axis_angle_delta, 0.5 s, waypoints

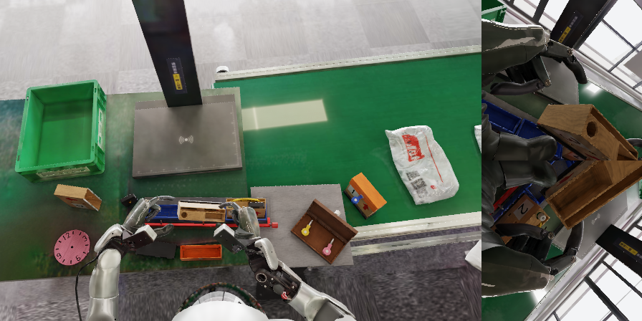R 386 26 250, 32 84 -43, 90 -13 42, 39, tips 23 109 120, 23 157 123, 2 108 56, -15 114 66, -36 110 60. L 384 180 286, 7 -90 -43, -87 15 -47, 68, tips 22 -102 130, 23 -182 126, 2 -109 60, -15 -115 69, -37 -114 64. Camera 73 -34 1300, 43 -1 -90, -3 -100 -1

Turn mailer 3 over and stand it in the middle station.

right position: -1.2 0.6 0.7; rotation: -0.69 -0.44 -0.58 4.8; gripper: 0.0; thumb: 0.0 0.0 0.0; index: 0.0 0.0 0.0
left position: 0.0 0.0 0.0; gripper: 6.7; thumb: 0.0 -0.1 0.0; index: 0.0 -0.1 0.0; middle: 0.0 0.0 0.0
